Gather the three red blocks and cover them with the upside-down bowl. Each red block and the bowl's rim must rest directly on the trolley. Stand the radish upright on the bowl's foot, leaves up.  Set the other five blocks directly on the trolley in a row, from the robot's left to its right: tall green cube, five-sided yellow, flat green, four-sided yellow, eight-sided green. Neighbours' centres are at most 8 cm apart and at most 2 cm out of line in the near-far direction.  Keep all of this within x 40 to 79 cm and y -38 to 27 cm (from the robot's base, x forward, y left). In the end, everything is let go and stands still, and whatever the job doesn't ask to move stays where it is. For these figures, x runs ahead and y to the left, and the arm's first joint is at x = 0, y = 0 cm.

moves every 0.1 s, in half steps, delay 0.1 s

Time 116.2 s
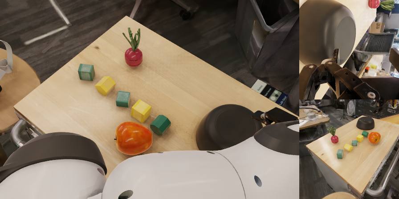C556 R558668345455552572472415544080e479592272

R432498556474502482500
R444500544478504486500
R440498548478504486500
R438498548476504486500
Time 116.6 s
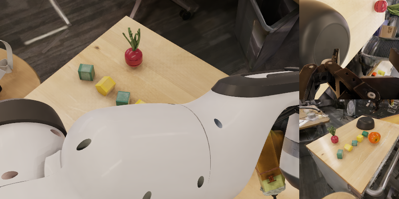C556 R549667354458562566465422551080e471584277

R434500554474504484500
R446498544478504486500
R444496548478504486500
R444496550478504486500
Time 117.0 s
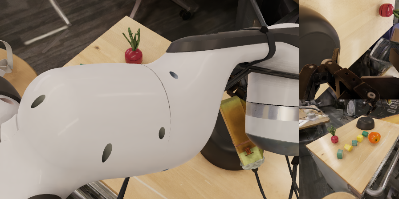C556 R541667363462572558459430559080e463577281

R440498556476504484500
R450498546480506486500
R446498550480504486500
R446498550478504484500
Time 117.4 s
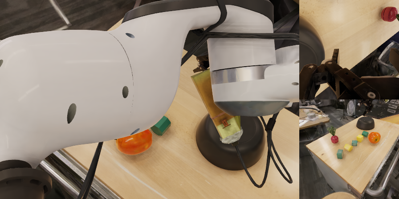C556 R533667372467580550454440566080e456573284

R442498556476504484500
R452498548482504486500
R450496552482504486500
R452496552480504484500
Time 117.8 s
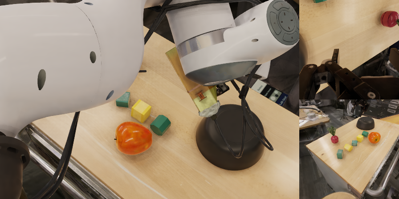C556 R524667381472587541450451571080e451571287

R448498556478504484500
R456496548482506486500
R454496554482504486500
R454496556480504484500
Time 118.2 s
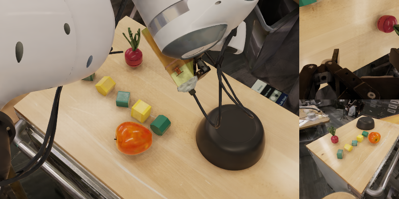C556 R516666389478592531446462575080e446570290

R450496564478504484500
R460494558484504486500
R460492564484504486500
R464496568482504486500
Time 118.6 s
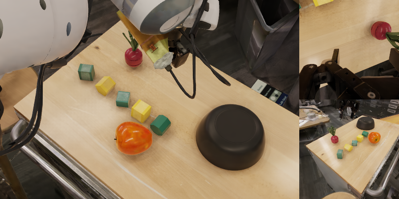C556 R507666396485597521443474578080e443570294

R462498574480504484500
R466502566482504488500
R468504560482502492500
R476504550482502494500
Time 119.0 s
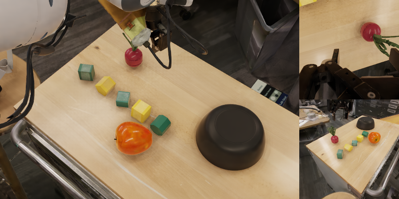C556 R500665405493599513441485580080e440572298

R484504544484504494500
R486502540486504494500
R488502536488504496500
R490502530488504496500
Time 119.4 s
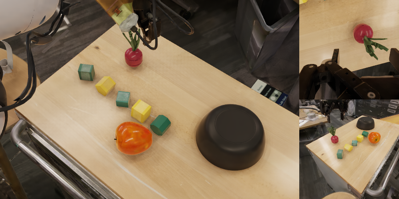C556 R495665410497600507441492580080e439574303

R494502526490504496500
R496504524490502496500
R496504522490502498500
R494504522490502498500
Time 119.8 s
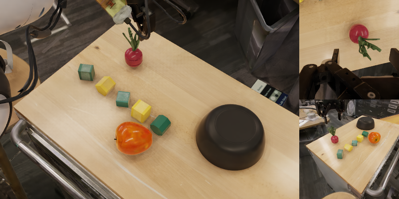C556 R493664413499600504440496580080e439576306

R496502520492504498500
R500504516494504498500
R502504510494504500500
R504504506494504500500
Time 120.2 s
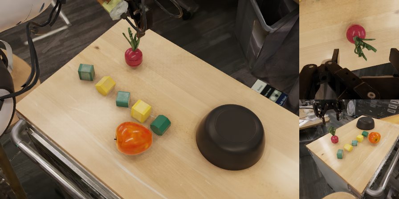C556 R492665415500600502440498580080e439578308

R506502506496504500500
R504502506
R502502508
R500504506
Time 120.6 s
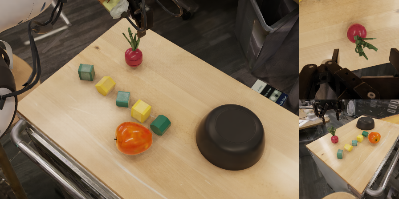C556 R493665415500600501441499581080e439578309

R500502504
hold
hold
hold
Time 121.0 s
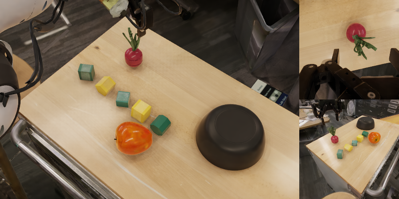C556 R493665416500600500442500581080e439580310

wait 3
R498524500
R498550500
R498562500
R500568502
R502556506
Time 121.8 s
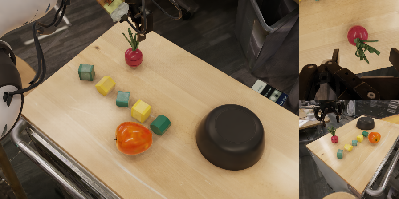C556 R492670415499600498442501581080e440581311

R502544506
R502528504
R502520504
R502512504504500498460
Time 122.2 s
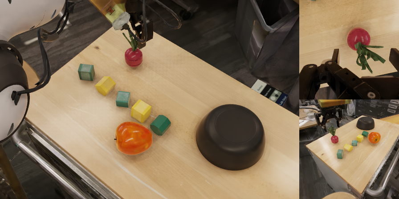C556 R492676416499600498442501581080e441582312

R502510504504500498460
R502508504504500498460
R502508504504500498460
R502508504504500498460
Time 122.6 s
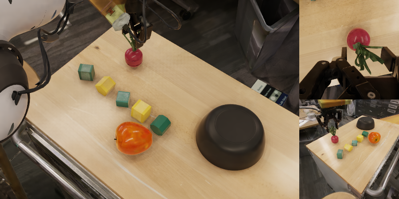C556 R492676415499600498442501581053e441583312

R502506504504500498460
R504460500504500498462
R504414496504500498463
R528388470502500498463
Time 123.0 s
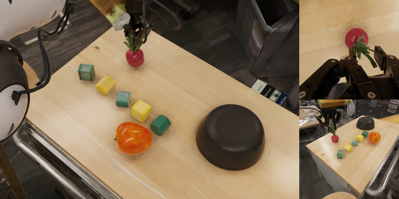C556 R493675416499600499442501581037e441582312

R548374442500500500463
R564402420
R570436410
R566466410498494504490
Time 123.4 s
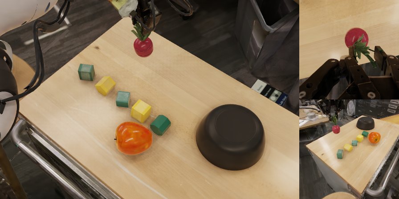C556 R500660411502600501443500582037e440578307

R540486432498494504490
R532490432498494506490
R532486432498494504490
R542482424500494504490
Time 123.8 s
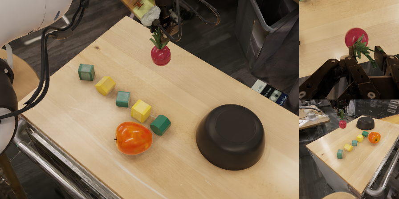C556 R510659401502600500443501582037e442576303

R532482438500494504490
R536480434502494504490
R536480434502494506490
R544480426502496506490
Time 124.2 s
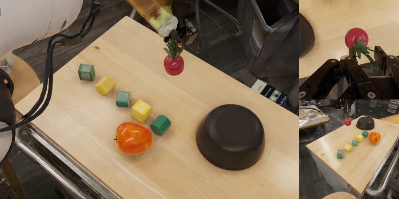C556 R518658393502600499443502582037e444574300

R530482442502496506490
R532482438502496506490
R532482438502494506490
R540482430502494506490
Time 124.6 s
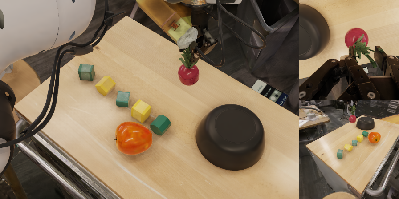C556 R527656384502600499443503582037e445573297

R528482442502494506490
R530482440502496506490
R532482438502494506490
R538480430502494508490
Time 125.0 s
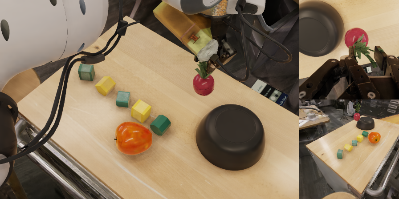C556 R535656376503600498443503582037e447573294

R526482442504494508490
R530480440504496508490
R534480438502496506490
R538478436502494506490
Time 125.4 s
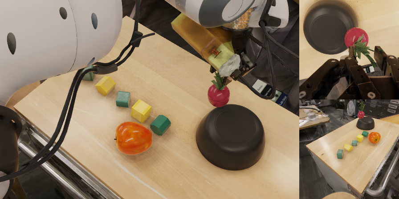C556 R543655367503600499443502582037e449572292

R528480448502494506490
R524492456502494508490
R518500466502494508490
R516508472502494508490
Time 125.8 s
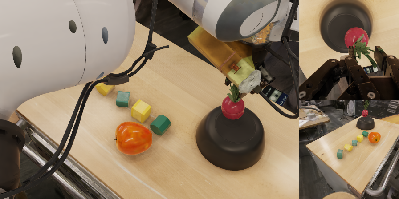C556 R549654359503600499443503582037e451572290

R514512476502496508490
R514514480502496506490
R512512484504496506490
R510508490504494504490
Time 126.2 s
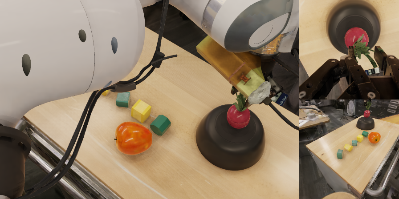C556 R552656355502600498443503582037e452573289

R508502496504494504490
R504506500504494504490
R502508504506496504490
R502514504506496502490
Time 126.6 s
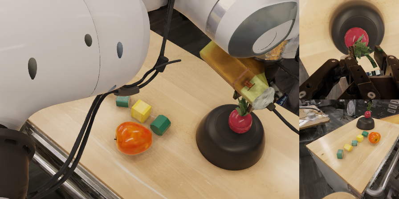C556 R553658353501600497443503582037e453573289

R502512504506496502490
R502508504506496502490
R500504504506496502490
R500504504506496502490
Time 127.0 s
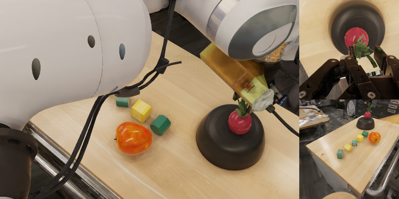C556 R553659353501600498443502582037e453574289

R500504504506496502490
R500504504506496502490
R500504504504496502490
R498504502
R498504502
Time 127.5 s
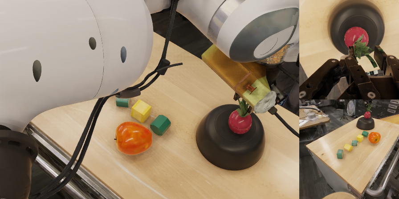C556 R553659353500600499442501581037e453574289

R496504502
R496504502
R496504502
R496504502
R496504502
R496508502
R496510502
R496510502500500502540
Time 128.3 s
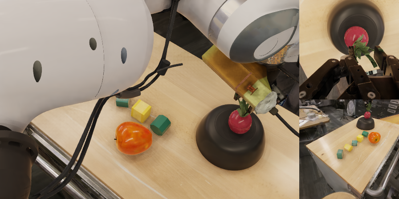C556 R553659353500600500441500581037e453574289

R496510500500500502540
R496510500500500502540
R504500500500500500534
R508458498500500498526
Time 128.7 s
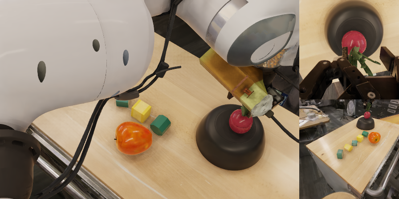C556 R552663354499600500441499581059e454574289

R508420498500500498517
R506392498500500498508
R500376494
R496402492
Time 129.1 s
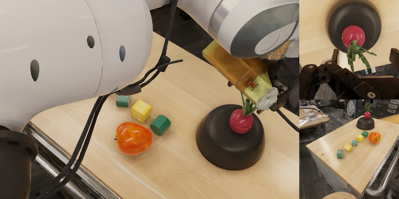C556 R553655355500600501441499581081e453573289

R496436490
R496468490
R498486490494500504500
R500492492
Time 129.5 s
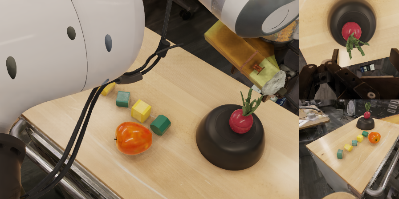C556 R553646354500600501441499581081e452572288

R502494496
R506498498
R506500498
R504502498
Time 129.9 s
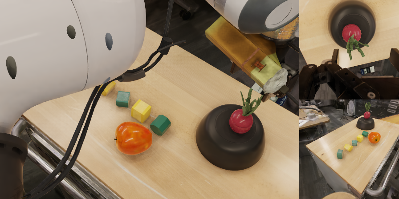C556 R552645354499600500441499581081e453573288

hold
hold
hold
hold
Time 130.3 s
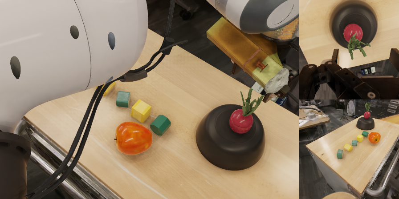C556 R553646353499600499441500581081e453573289

hold
hold
hold
hold
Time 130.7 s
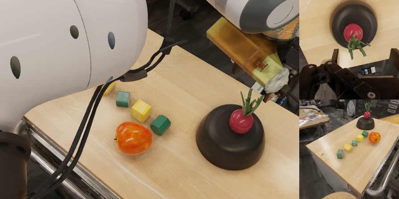C556 R553645353499600499441500581081e453573289

hold
hold
hold
hold
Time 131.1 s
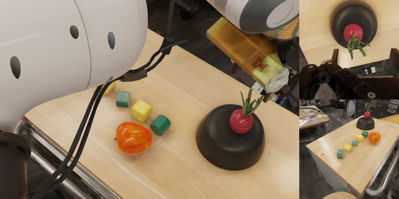C556 R553645353499600499441500581081e453573289

hold
hold
hold
hold
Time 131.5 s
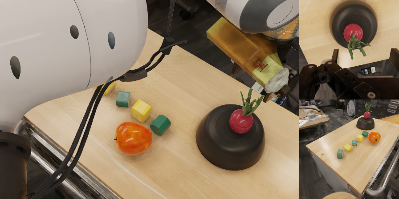C556 R553645353499600499441500581081e453573289

done
